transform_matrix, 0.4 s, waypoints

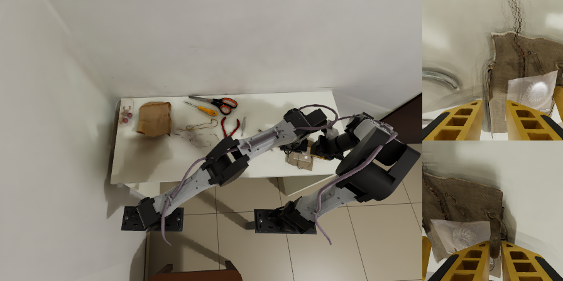R 252 -372 18, 5 26 -96, -25 -93 -26, 9. L 273 -279 25, 6 -27 -96, -23 -94 25, 22. Camera -40 38 839, 38 0 -92, 2 -100 1
right matrix: 0.967 -0.251 0.050 0.252 -0.255 -0.932 0.258 -0.372 -0.018 -0.262 -0.965 0.018; gripper: 0.009
left matrix: 0.971 -0.230 0.064 0.273 -0.204 -0.940 -0.274 -0.279 0.123 0.253 -0.960 0.025; gripper: 0.022

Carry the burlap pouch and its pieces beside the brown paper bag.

right matrix: 0.967 -0.250 0.044 0.253 -0.253 -0.931 0.263 -0.372 -0.025 -0.265 -0.964 0.018; gripper: 0.004
left matrix: 0.969 -0.237 0.064 0.273 -0.210 -0.937 -0.280 -0.283 0.127 0.258 -0.958 0.017
